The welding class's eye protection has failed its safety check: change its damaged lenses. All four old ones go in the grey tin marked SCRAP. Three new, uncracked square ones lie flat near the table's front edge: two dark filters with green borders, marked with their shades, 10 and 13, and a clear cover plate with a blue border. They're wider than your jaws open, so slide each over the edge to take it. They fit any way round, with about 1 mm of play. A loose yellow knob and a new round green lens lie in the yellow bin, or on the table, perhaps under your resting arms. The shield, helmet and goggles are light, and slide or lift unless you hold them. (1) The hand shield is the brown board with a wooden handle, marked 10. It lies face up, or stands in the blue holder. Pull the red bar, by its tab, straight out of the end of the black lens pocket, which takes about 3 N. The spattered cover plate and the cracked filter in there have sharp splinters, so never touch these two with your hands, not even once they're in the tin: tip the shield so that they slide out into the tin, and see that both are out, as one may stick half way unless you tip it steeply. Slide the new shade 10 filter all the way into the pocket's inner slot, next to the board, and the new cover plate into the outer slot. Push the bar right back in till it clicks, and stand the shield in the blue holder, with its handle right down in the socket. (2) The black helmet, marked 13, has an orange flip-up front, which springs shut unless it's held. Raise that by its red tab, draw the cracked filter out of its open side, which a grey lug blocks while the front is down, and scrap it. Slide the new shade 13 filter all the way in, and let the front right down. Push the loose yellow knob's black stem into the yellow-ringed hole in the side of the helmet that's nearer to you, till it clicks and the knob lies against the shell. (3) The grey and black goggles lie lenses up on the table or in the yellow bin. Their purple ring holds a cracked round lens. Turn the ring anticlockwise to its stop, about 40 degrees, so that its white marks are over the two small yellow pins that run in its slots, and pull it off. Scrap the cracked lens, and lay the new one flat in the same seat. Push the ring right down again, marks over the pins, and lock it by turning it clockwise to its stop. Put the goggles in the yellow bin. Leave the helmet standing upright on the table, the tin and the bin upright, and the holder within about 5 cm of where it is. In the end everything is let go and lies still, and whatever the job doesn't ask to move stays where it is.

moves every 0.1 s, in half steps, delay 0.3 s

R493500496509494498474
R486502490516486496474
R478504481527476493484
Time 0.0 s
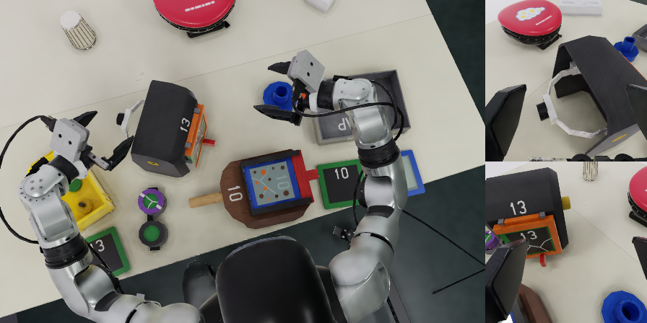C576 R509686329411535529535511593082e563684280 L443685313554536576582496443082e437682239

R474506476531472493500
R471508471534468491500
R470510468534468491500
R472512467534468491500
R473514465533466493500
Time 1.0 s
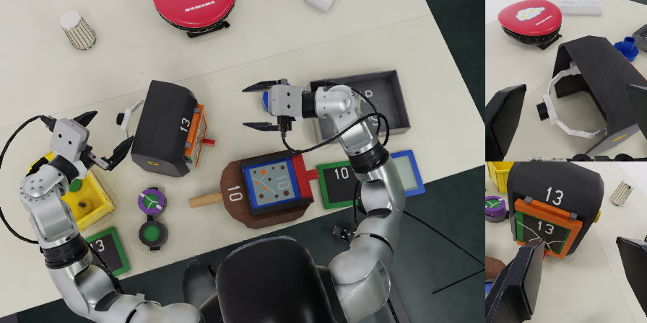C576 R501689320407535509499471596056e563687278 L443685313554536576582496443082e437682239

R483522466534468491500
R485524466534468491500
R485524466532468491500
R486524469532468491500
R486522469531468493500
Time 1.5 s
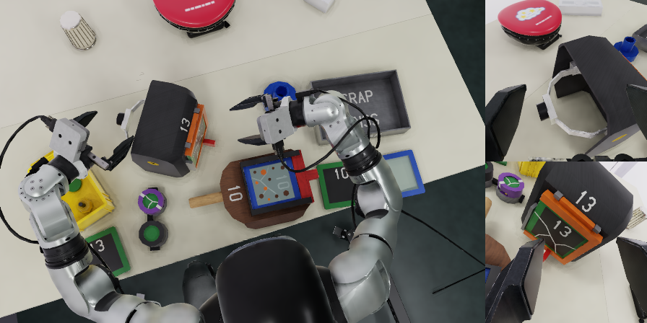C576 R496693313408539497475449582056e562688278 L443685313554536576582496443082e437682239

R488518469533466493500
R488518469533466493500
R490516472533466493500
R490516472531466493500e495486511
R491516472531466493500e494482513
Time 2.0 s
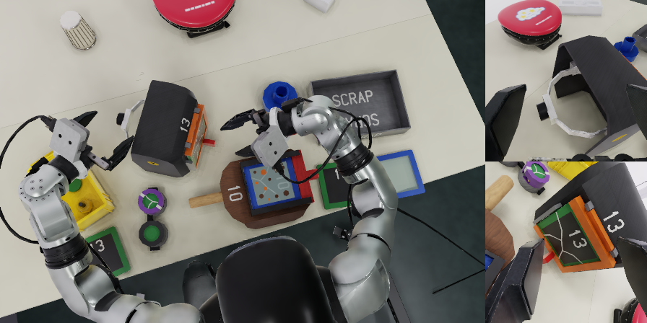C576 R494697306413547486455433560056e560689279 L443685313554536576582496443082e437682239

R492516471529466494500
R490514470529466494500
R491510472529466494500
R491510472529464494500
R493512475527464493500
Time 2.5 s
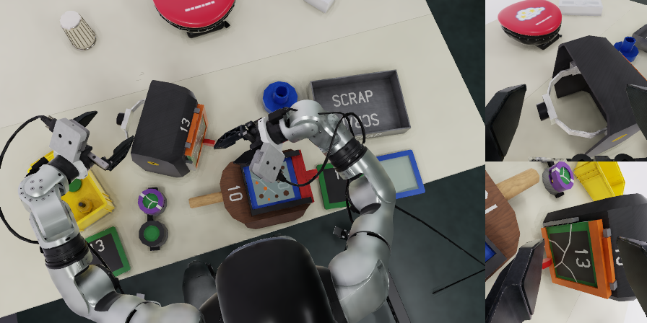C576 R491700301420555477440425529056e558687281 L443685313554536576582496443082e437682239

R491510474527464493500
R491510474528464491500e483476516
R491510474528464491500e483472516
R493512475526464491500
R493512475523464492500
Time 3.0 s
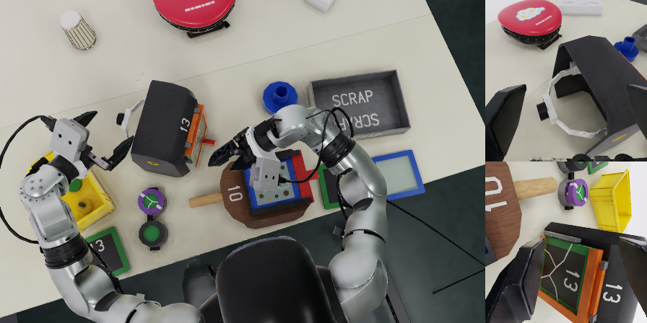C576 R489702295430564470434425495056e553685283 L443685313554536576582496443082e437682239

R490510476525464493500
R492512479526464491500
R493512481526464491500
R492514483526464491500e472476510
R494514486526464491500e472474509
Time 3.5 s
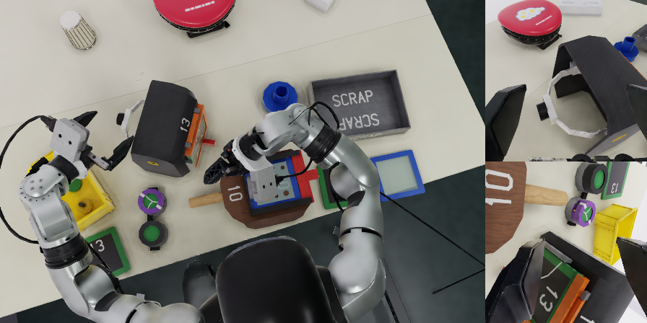C576 R487703290442575467436433462056e548680286 L443685313554536576582496443082e437682239

R494518484526464491500
R492520483524464490500
R493518488526464491500
R493518490526464491500
R496522493526464489500
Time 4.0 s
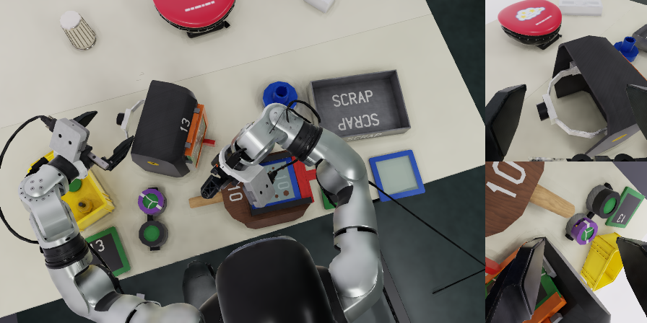C576 R485706285458585469448449431056e541676288 L443685313554536576582496443082e437682239

R497524495524464488500
R498524499524464488500
R500526500524464488500
R503528503525464486500
R503532503525462486500
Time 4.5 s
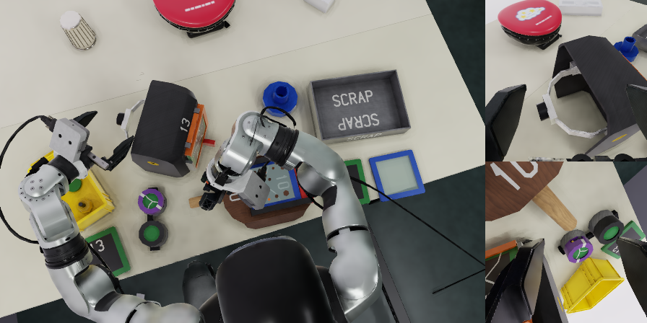C576 R483710282470592474466465413056e533675288 L443685313554536576582496443082e437682239

R505532504523462484500
R505532506522462483500
R504522507516476488500
R505518512515478490500
R504514507513478491500e488472497
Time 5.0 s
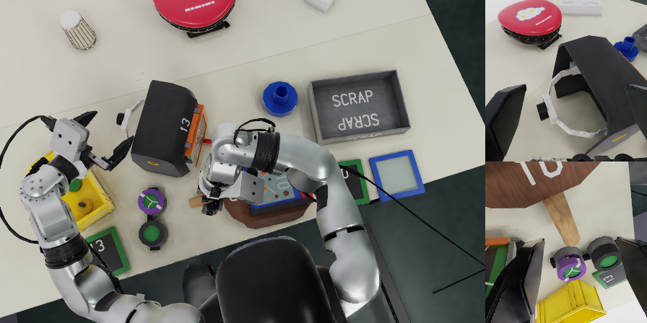C576 R483716282484597483490481402056e528668287 L443685313554536576582496443082e437682239

R502514509515476490500e485464495
R502518509514474489500
R503522509514474487500
R502518509514476489500
R500510508508486494500e486480492
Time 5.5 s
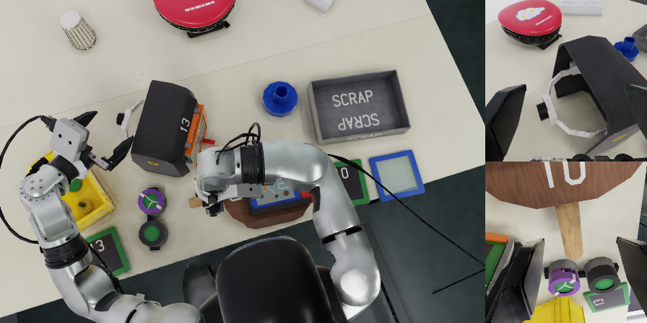C576 R484719283494599491508492401056e524663286 L443685313554536576582496443082e437682239

R500504508505494497500e493482496
R499502504
hold
hold
hold
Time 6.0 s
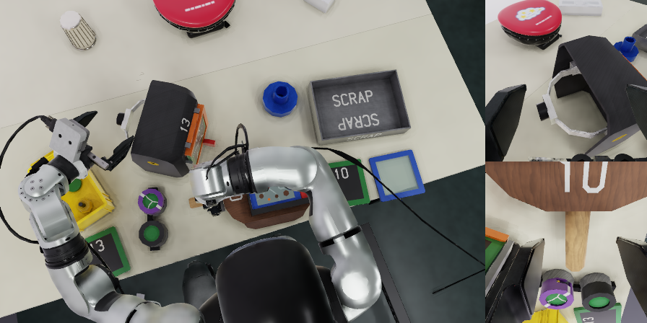C576 R484721284501600498521498402056e521660285 L443685313554536576582496443082e437682239

hold
hold
hold
hold
hold
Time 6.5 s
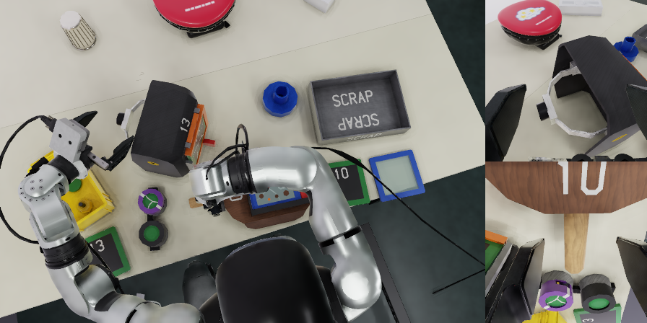C576 R485722284501600498520498402056e521660285 L443685313554536576582496443082e437682239

R498508499499502502500
R498518501501502504500
R498532501500502506500
R498538499500500506500e502510501
R498528501e500498500
R502528499
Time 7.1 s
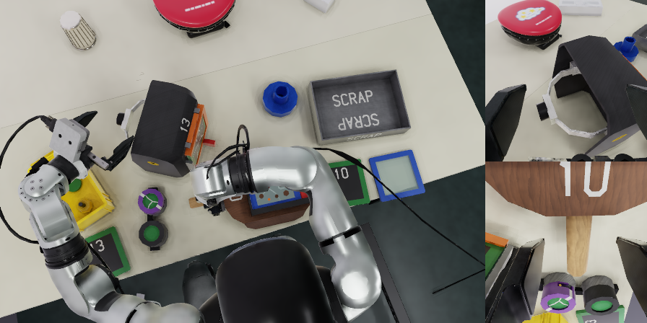C576 R484724284500600498519498402056e521661285 L443685313554536576582496443082e437682239

R502528499
R501528498
R499522502
R501514504
R501514504e495496496
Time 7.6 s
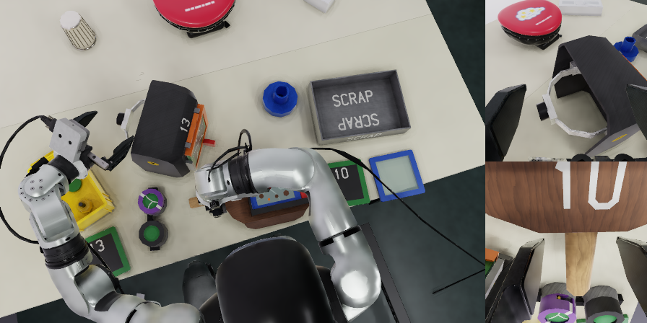C576 R484730283497600498519498402056e521663285 L443685313554536576582496443082e437682239

R502516501e493496496
R502520499
R502518499
R500512500
R500508500
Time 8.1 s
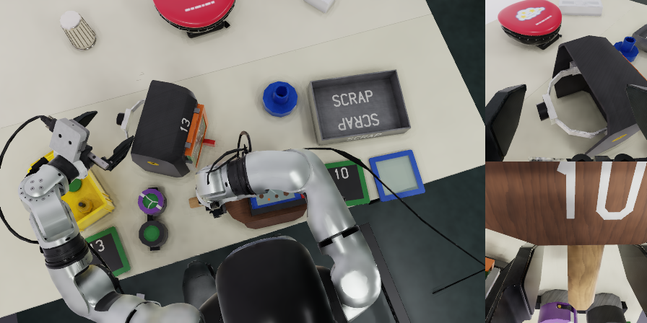C576 R484733284497600499520499402056e520663285 L443685313554536576582496443082e437682239

R501504498500500500460
R502504499500500500460
R502502499498500499460
R502502499498500499476
R502502501498500499479
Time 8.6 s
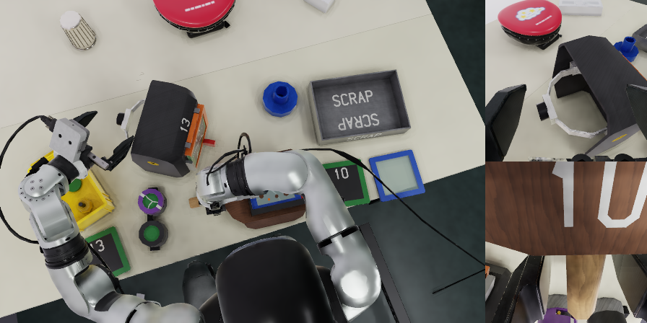C576 R484735284497600498519499402034e520664284 L443685313554536576582496443082e437682239

R502502499498500499479
R502502499500500500479
hold
hold
hold
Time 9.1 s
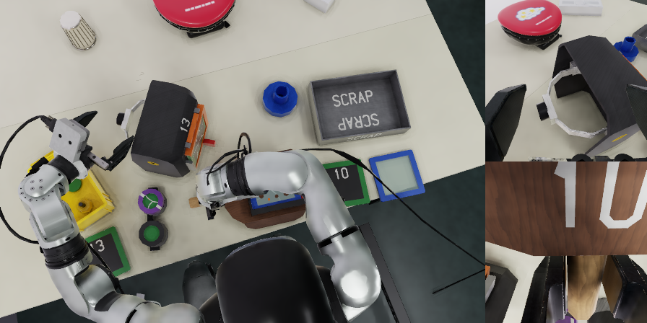C576 R484735284497600498519499402022e520664284 L443685313554536576582496443082e437682239

hold
R500494500 L500500500500500500460
R500486500 L500500500500500500460
R500470500 L500500500500500500472
R500454500 L500500500500500500491
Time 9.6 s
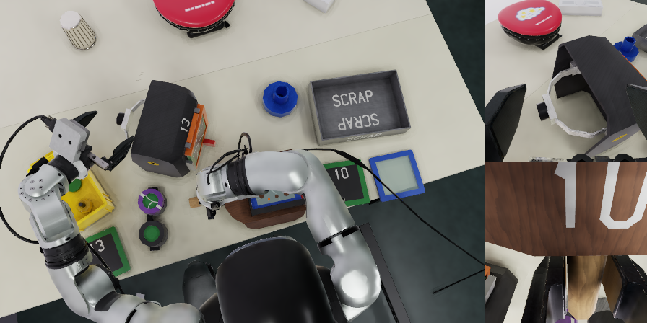C576 R484735284497600498519499402022e520664284 L443685313554536576582496443076e437682239

R500440500
R499434496
R497428480500500500490
R499424468498502501490
R500430465
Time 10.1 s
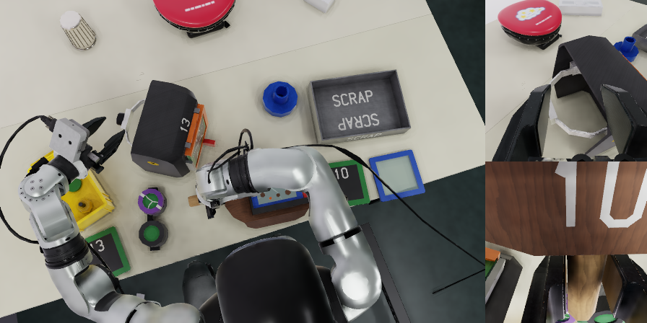C576 R484728284497600498519499402022e521660285 L443685313554536576582496443041e437682239

R505426470501506502490
R510420474506510502490
R513420477506512500490e513428477
R515428498507520498490e514430473
R520436525511532499490
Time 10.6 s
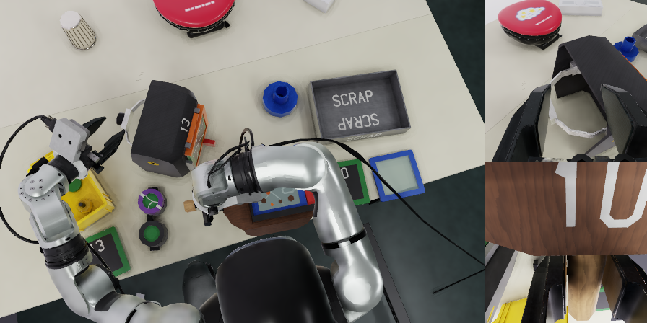C576 R484713279495600499517500401022e523650284 L443685313554536576582496443041e437682239

R521450548511544499490
R518458558508546500490
R519470562506548502490
R520472568505548506490
R523476565502548507490
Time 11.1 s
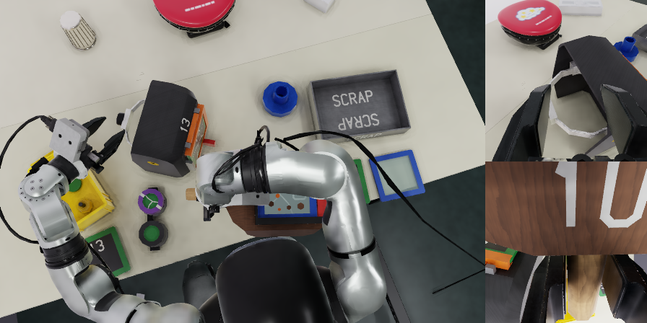C576 R487699283495600507497507400022e526638280 L443685313554536576582496443041e437682239

R523478565500548506490
R528484562498546508490
R528488560495546509490
R534492556493546510490e517500505
R533496551492546512490e515500505
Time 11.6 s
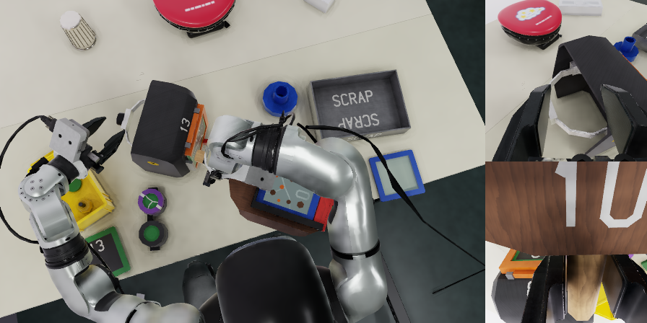C576 R491695296495599509463507407022e529636280 L443685313554536576582496443041e437682239

R534500548490546514490
R533502545489544516490
R532506539487542517490
R534506535485542516490
R531508530484540520490
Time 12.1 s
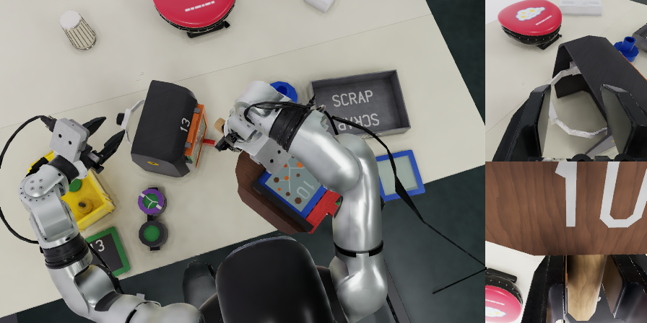C576 R499696307490599505434497425022e534638282 L443685313554536576582496443041e437682239

R530510526484538520490
R531512522483538522490
R525512520483536524490
R524512517482536526490
R521512514482534526490
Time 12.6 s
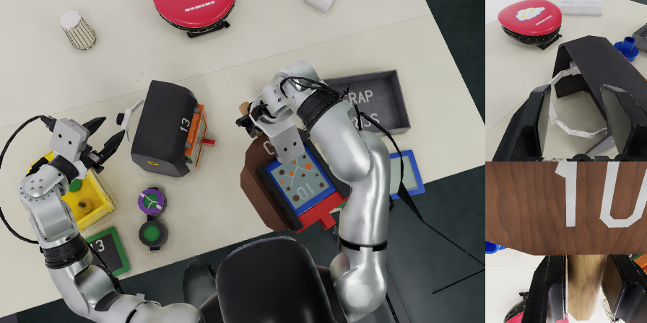C576 R507701314479598497416480450022e540643285 L443685313554536576582496443041e437682239

R520510510481534528490
R518508509481532528490
R519506508483532530490
R517506507485532531490
R515502506486534533490
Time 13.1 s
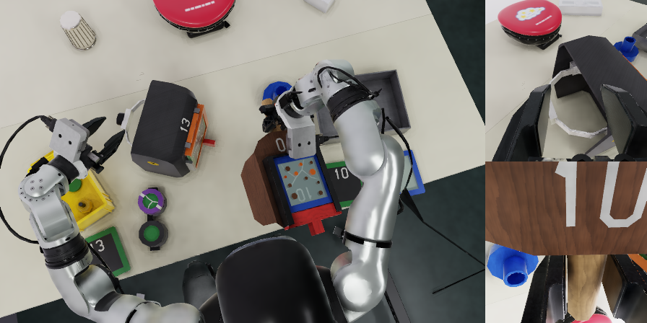C576 R515707316462592490411461478022e548650287 L443685313554536576582496443041e437682239

R511500505485532535490
R511496505487532536490
R510492509489532536490
R509484513491532537490
R507482510491532537490
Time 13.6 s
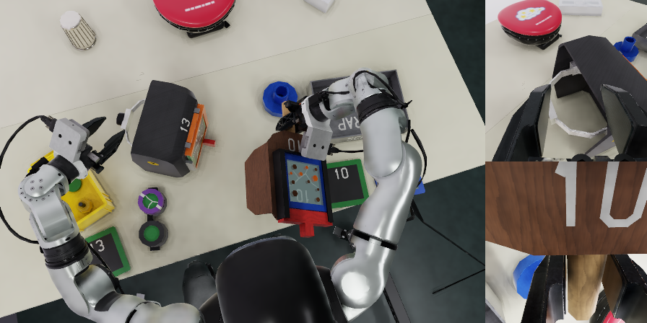C576 R521712317443581491418443507022e556655286 L443685313554536576582496443041e437682239

R513476514495534538490
R512472516497536539490
R509470517499534539490
R509464519501534540490
R508458523503534538490
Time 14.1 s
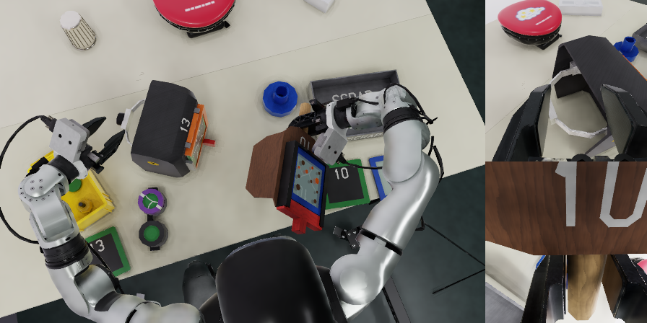C576 R527712318426567503437429531022e564659283 L443685313554536576582496443041e437682239

R507454525503536538490
R502450528506538537490
R500452527506538537490
R491456531504540535490
R484460533503540532490
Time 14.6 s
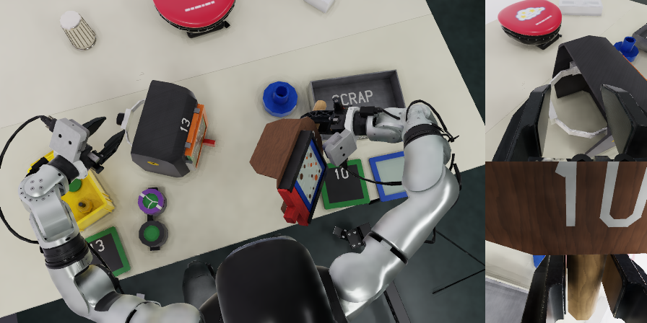C576 R532708322416547526467417546022e572659278 L443685313554536576582496443041e437682239

R479470536500542529490
R475478536498544527490
R477488535494546521490
R486494533491546518490
R497498530489546516490 L518494497499504496500
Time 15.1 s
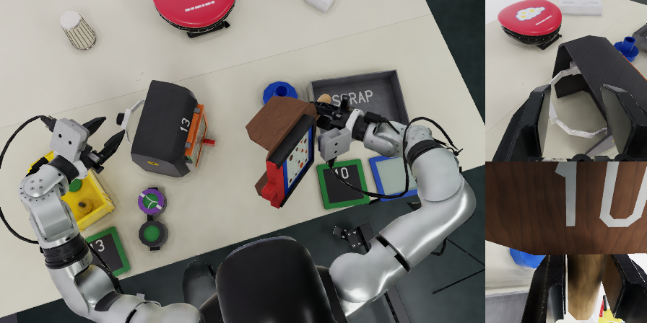C576 R531704327419534548494414550022e576657274 L443685313554536576582496443041e437682239

R504500528489546516490 L535488494501506490500
R506498521489540516490 L562480489501510482500
R508496515490534514490 L575474487500514477500
R507492512492528514490 L582470484499516477500
R503488511497518512490 L556480487499510483500
